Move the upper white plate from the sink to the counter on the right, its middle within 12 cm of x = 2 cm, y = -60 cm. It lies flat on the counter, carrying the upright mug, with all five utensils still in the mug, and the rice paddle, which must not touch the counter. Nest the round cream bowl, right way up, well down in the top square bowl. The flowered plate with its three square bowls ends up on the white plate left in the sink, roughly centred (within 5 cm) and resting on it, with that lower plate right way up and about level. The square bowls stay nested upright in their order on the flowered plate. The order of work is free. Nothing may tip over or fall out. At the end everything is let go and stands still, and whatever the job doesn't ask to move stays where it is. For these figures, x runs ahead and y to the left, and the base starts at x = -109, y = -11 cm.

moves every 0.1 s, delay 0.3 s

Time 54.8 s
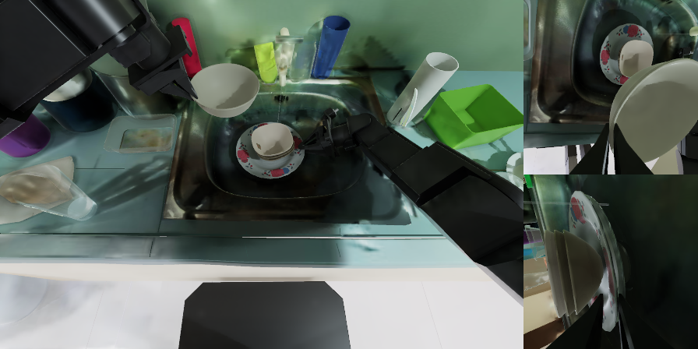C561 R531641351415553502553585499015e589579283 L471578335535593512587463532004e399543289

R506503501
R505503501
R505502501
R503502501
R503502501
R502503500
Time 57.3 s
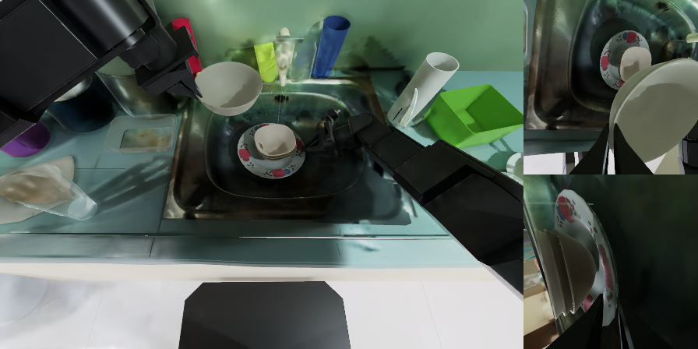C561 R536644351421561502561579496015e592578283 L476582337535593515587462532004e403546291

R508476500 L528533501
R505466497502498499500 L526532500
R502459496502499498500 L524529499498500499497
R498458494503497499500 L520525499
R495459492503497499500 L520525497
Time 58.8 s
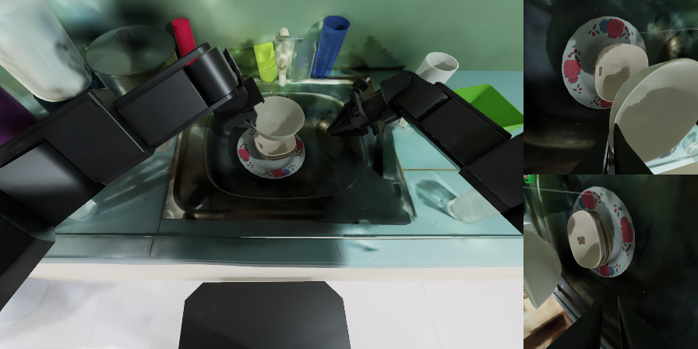C561 R546615346433574501574567496015e612568276 L499607343535592515587462531004e425566294

R497494501e504492503 L509515497
R500495501 L509515497
R498497500 L510514497
R497499499 L509513495
R498500499 L508510495
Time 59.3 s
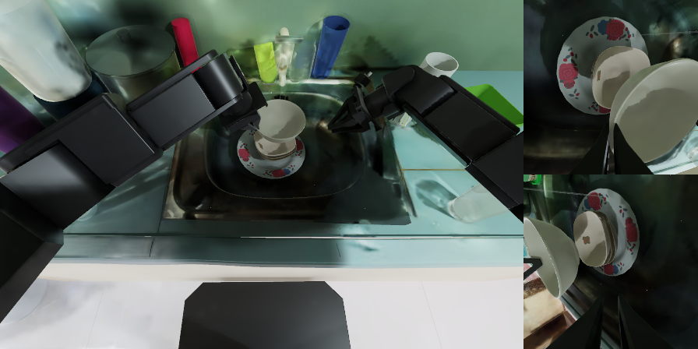C561 R546613347432573501573568497015e613566277 L500611345535592516587462531004e428567294

L507508495
L507507495
L507507495
L507507495
L505506495
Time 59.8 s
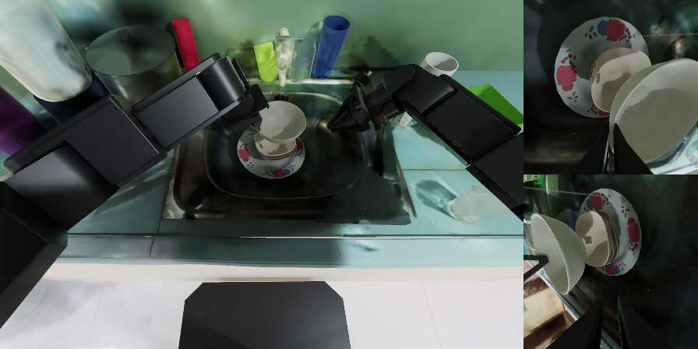C561 R545613346432573501573568498015e613566277 L500612345534593515587462532004e429568294

L502503498
hold
hold
hold
hold
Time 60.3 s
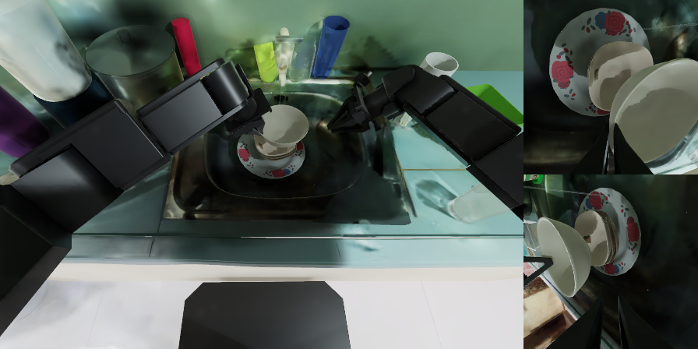C561 R545613346432573501573568498015e613566277 L502614344535593514587462532004e430569294

L502506500
L503513500
L503520498
L502521498
L501514499
L500510500
L500509500
L500508499
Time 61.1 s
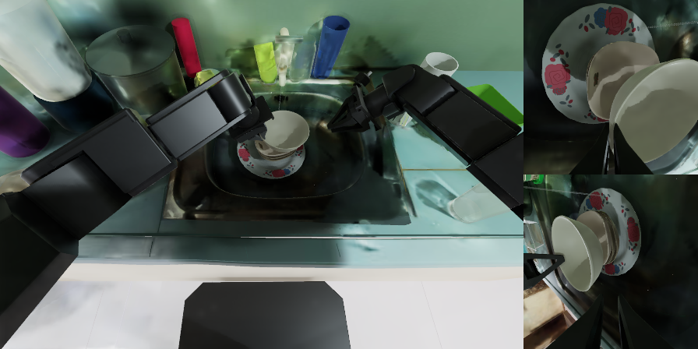C561 R545612346432573501573568498015e613566277 L503621344535593514587462532004e432572292

L500508498
L500507499
L500508499
L499509498
L500509498
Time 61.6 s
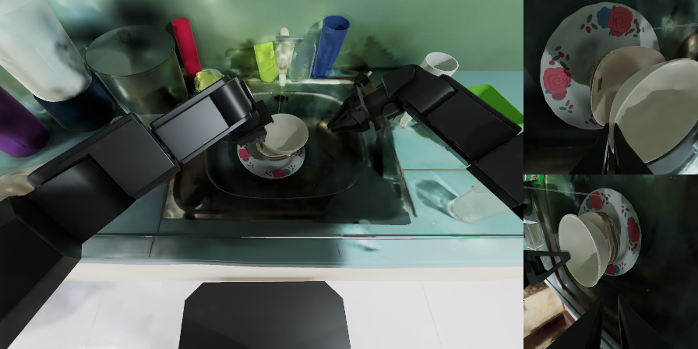C561 R545612346432573501573568498015e613566277 L504623345535592514587462532004e432573292

L500508498
L500505499
L499503499
hold
hold
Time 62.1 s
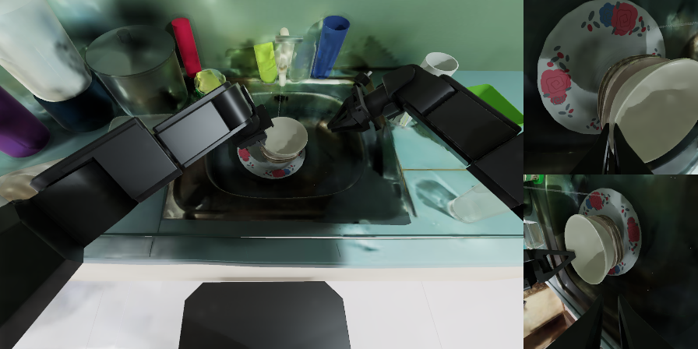C561 R545612346432573501573568498015e613566277 L504626344535593514587462532004e433575291

L500501499500500500514
L500501499500500500509
L500501499500500500507
hold
hold
